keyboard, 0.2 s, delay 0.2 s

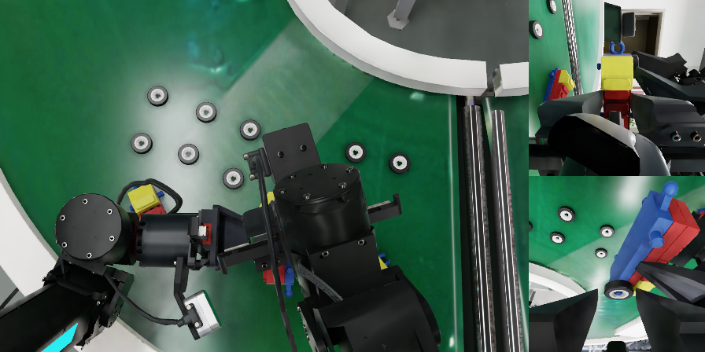R 29 588 118, -16 83 53, -96 0 -29, 37. L 11 616 84, 100 0 -3, 0 -100 -1, 31. Camera 750, 0 97 24, 100 0 0

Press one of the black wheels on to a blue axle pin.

R> d20 r4 w4 q2 z8 L> x15
